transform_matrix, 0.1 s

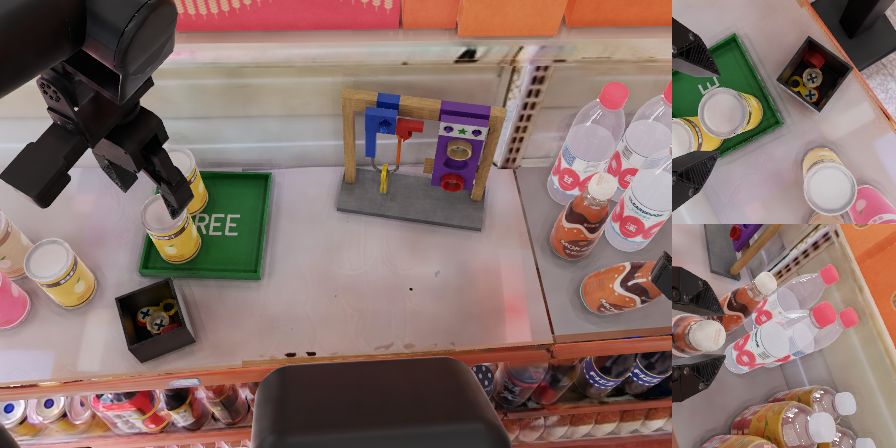R 332 -360 149, 82 11 -56, -11 -93 -35, 40. L 439 261 137, 0 1 -100, 51 86 1, 73. Camera 1 -2 852, 49 4 -87, 2 -100 -4
right matrix: 0.560 -0.111 0.821 0.332 -0.349 -0.930 0.112 -0.360 0.751 -0.349 -0.560 0.149; gripper: 0.040
left matrix: -0.862 0.507 -0.003 0.439 0.507 0.862 0.011 0.261 0.008 0.008 -1.000 0.137; gripper: 0.073

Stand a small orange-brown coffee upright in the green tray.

right matrix: 0.560 -0.112 0.821 0.333 -0.349 -0.931 0.111 -0.361 0.752 -0.348 -0.560 0.150; gripper: 0.010
left matrix: -0.862 0.506 -0.003 0.439 0.506 0.862 0.011 0.261 0.008 0.008 -1.000 0.137; gripper: 0.074
